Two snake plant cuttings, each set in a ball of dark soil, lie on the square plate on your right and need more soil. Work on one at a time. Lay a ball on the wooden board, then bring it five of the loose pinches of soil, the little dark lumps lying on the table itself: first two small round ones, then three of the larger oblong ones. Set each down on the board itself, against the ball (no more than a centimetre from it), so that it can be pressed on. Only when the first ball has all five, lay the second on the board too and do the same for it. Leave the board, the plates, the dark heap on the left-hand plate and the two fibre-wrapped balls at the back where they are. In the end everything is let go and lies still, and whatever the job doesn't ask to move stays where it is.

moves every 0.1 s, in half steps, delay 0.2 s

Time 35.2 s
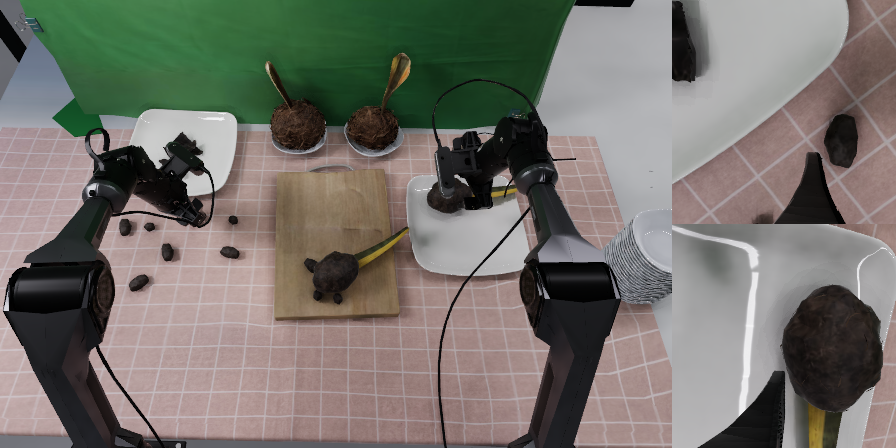C560 R564697386484595528486469594090 L431708375519596521578498438050

L497508499
L497506499
hold
hold
hold
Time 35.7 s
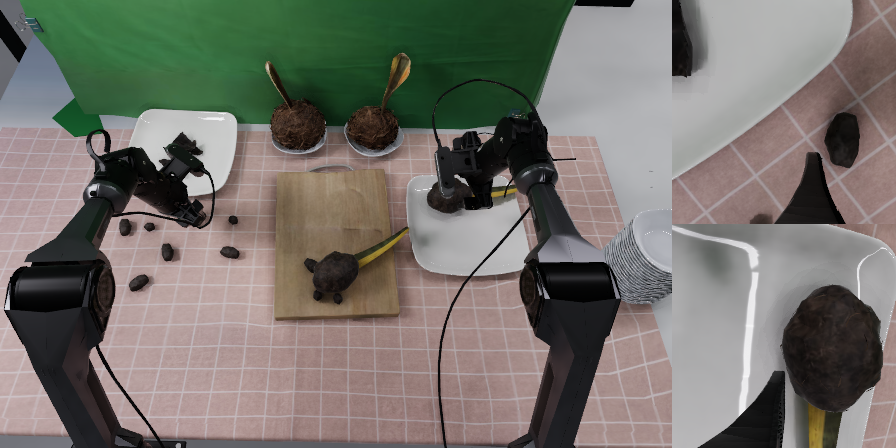C560 R564697386484595528486469594090 L431709375519596520579497439050

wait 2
L501510504500500500488
L502522506500502500488
L503538509500502500494
L506550511
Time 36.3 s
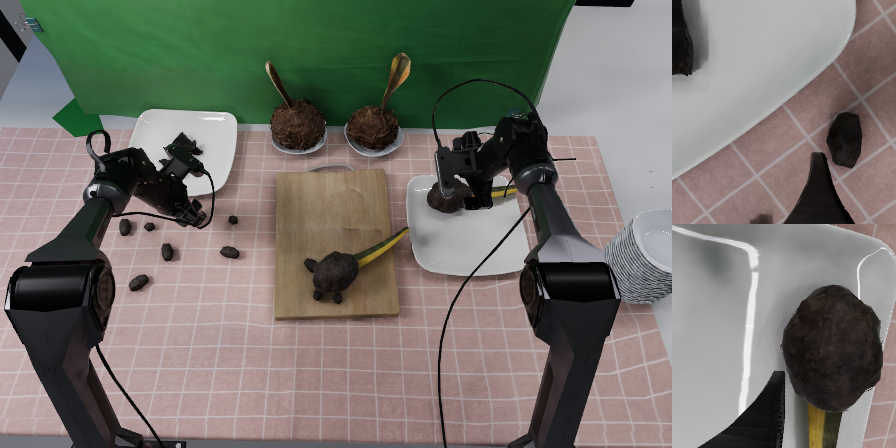C560 R564697386484595528486469594090 L431710375519596520579497439042

L508544510
L511532507
L510514505
L510502503
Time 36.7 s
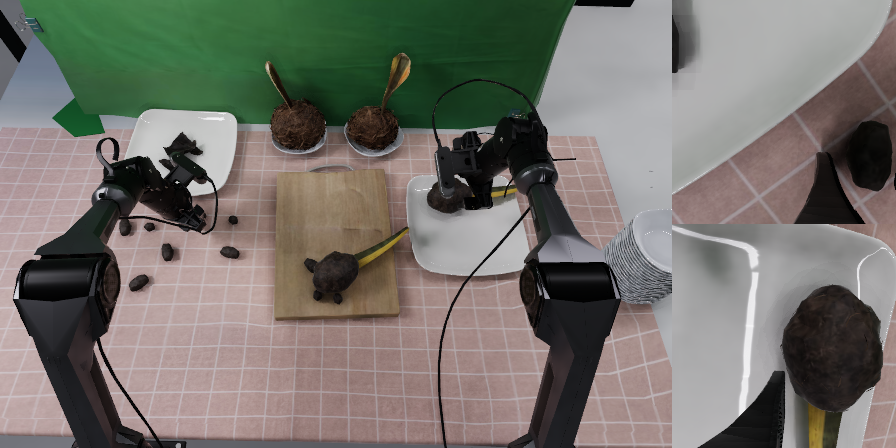C560 R564697386484595528486469594090 L430718376518596519580497440039

L509498501
L509498501
L509498501
L509498501
L509498501
L506498500
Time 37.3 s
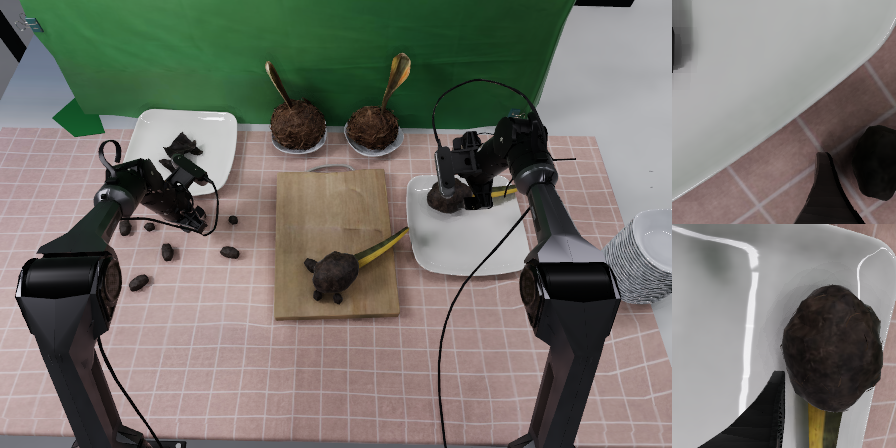C560 R564697386484595528486469594090 L431719376518596520580497439039

hold
hold
hold
hold
